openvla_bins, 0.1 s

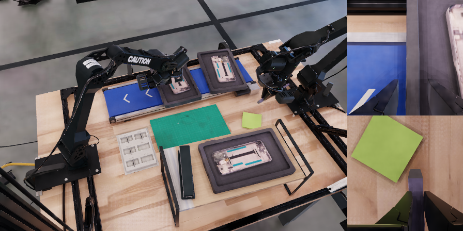R 357 -72 1051, -23 64 74, -32 -77 56, 9. L -66 -141 1137, -18 6 98, 95 -25 19, 23. Camera 894, 0 -60 -80

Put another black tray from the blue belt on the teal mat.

128 128 128 128 128 128 0 128 129 129 128 128 128 77
